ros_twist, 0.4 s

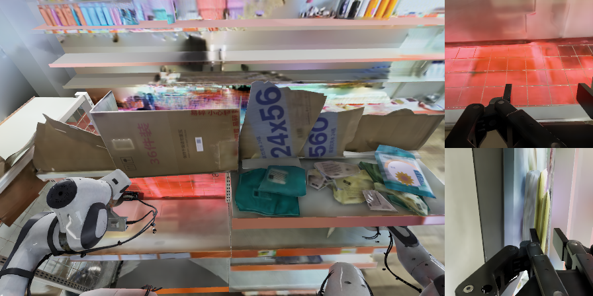R 633 -789 55, 94 4 -34, 34 1 94, 24. L 349 399 390, 48 -1 -87, 1 100 0, 75. Camera -57 33 1085, 70 0 -72, 0 -100 0

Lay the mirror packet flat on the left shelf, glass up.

right_twist: {linear: {x: 0.000, y: 0.001, z: 0.031}, angular: {x: 0.00, y: -0.06, z: 0.01}}
right_gripper: {position: 0.000}
left_twist: {linear: {x: -0.008, y: -0.073, z: -0.020}, angular: {x: 0.08, y: 0.04, z: -0.14}}
left_gripper: {position: 0.050}
